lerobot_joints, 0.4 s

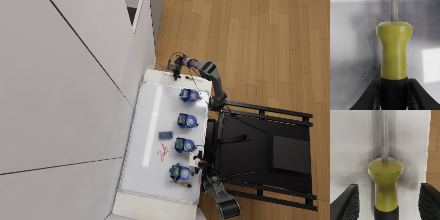R joints -32 121 -81 3 51 -31, 351 -516 27, 4 1 -100, -4 -100 -1, 46. L joints -66 75 -13 40 19 -102, 115 152 38, 25 -20 -95, -4 -98 20, 21. Camera 342 119 1288, 4 -24 -97, -99 -16 0
{"right_j1.pos": -31.7, "right_j2.pos": 121.3, "right_j3.pos": -81.3, "right_j4.pos": 2.7, "right_j5.pos": 50.7, "right_j6.pos": -31.2, "right_grip.pos": 46, "left_j1.pos": -66.4, "left_j2.pos": 74.9, "left_j3.pos": -13.1, "left_j4.pos": 39.8, "left_j5.pos": 19.4, "left_j6.pos": -101.8, "left_grip.pos": 20}

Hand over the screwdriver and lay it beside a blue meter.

{"right_j1.pos": -31.2, "right_j2.pos": 121.8, "right_j3.pos": -79.4, "right_j4.pos": 2.6, "right_j5.pos": 47.5, "right_j6.pos": -31.4, "right_grip.pos": 46, "left_j1.pos": -65.0, "left_j2.pos": 76.2, "left_j3.pos": -12.8, "left_j4.pos": 41.2, "left_j5.pos": 17.7, "left_j6.pos": -102.8, "left_grip.pos": 0}
